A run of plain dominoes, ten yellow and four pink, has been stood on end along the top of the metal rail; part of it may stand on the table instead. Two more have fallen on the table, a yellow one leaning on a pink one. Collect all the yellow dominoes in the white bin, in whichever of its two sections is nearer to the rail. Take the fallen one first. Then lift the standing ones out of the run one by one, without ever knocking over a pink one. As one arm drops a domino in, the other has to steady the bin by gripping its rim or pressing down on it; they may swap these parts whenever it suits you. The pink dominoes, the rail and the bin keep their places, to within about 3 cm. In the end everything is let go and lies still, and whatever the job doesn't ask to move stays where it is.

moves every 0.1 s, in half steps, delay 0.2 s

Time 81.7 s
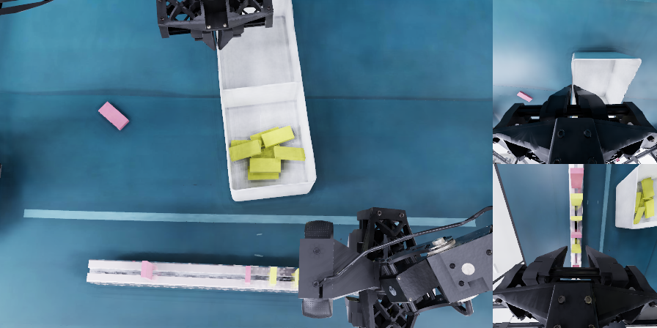C574 R531677262470595503506499600022 L488685348499600500599500512002

R500500500500500500482
R501500502500500500482
R500500500500500500482
R501474502
R498446501
R489406514500500500490
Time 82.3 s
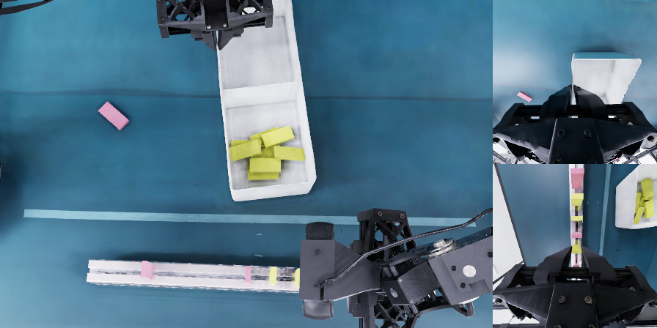C574 R531677262471596503506498600018 L488685348499600500599500512002

R475374526498500501490
R454402573496502493490
R439442613495504487490
R431474637495506482490
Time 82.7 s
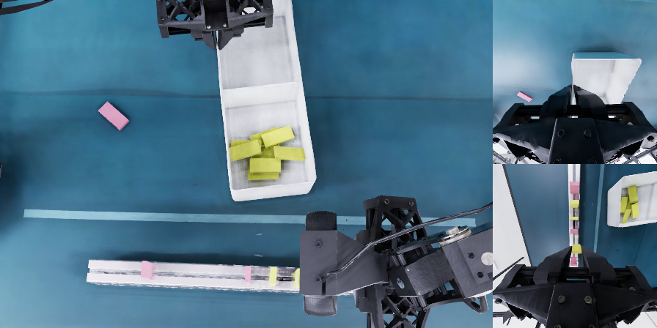C574 R530662266475597503503497600018 L488685348499600500599500512002

R431488641496506479490
R431492637497504481490
R432492634497504481490
R443516612497504486490
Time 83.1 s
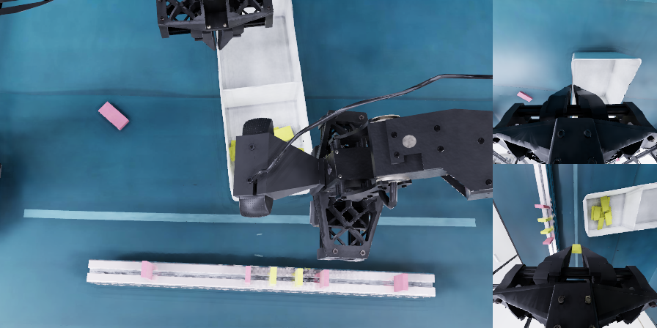C574 R519661290489599502504498600018 L488685348499600500599500512002

R454542589498502488490
R469568550499500494490
R482582525
R488582511500500500490
